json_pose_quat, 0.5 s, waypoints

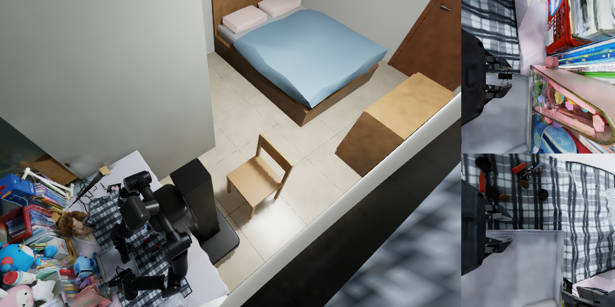R 332 -44 25, 1 33 -94, 100 -6 -1, 43. L 476 91 83, 49 -7 -87, -6 -100 4, 34. Camera -88 562 1846, -31 -41 -86, -80 60 0
{"right": {"position": [0.332, -0.044, 0.025], "rotation": [0.120, -0.719, -0.674, -0.119], "gripper": 0.043}, "left": {"position": [0.476, 0.091, 0.083], "rotation": [0.029, 0.966, -0.026, 0.257], "gripper": 0.034}}

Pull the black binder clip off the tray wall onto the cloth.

{"right": {"position": [0.274, -0.059, 0.071], "rotation": [0.066, -0.586, -0.803, -0.090], "gripper": 0.044}, "left": {"position": [0.477, 0.170, 0.083], "rotation": [0.239, 0.938, 0.036, 0.250], "gripper": 0.021}}
